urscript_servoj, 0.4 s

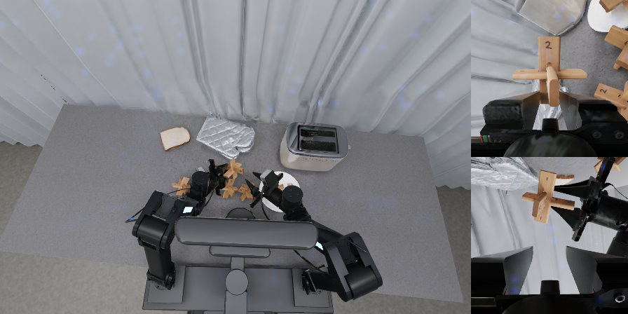R joints 21 91 26 50 -27 0, 345 -38 219, 64 73 -25, -72 68 14, 41. L joints -19 113 37 51 15 -109, 413 59 134, 73 -53 -43, -57 -14 -81, 27. Camera 73 25 1054, 39 0 -92, 3 -100 1
servoj([0.3578, 1.5871, 0.4553, 0.8743, -0.4645, -0.0029]) # right
rq_move(130) # right
servoj([-0.3391, 1.9688, 0.6471, 0.8959, 0.2640, -1.8958]) # left
rq_move(173) # left

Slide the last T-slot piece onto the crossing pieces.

servoj([0.3559, 1.5815, 0.4509, 0.8608, -0.4741, -0.0034]) # right
rq_move(129) # right
servoj([-0.2906, 1.8453, 0.7644, 0.3081, 0.1382, -2.0590]) # left
rq_move(208) # left
